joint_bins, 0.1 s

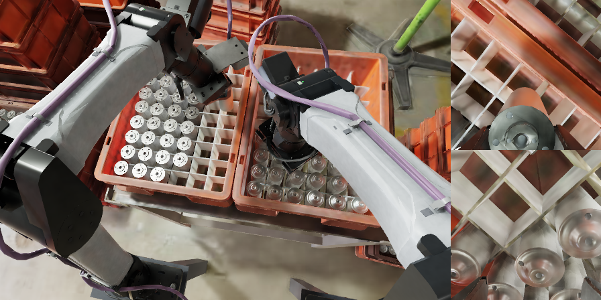R joints 31 105 82 -63 -1 76, 304 -46 113, 6 5 -100, -71 -70 -8, 54. L joints -12 108 95 -58 13 36, 411 99 164, 25 -29 -92, -77 -64 -1, 34. Camera 94 -15 666, 33 15 -93, 17 -98 -10

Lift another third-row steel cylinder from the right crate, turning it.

128 128 128 128 128 128 150 128 128 128 129 128 128 51
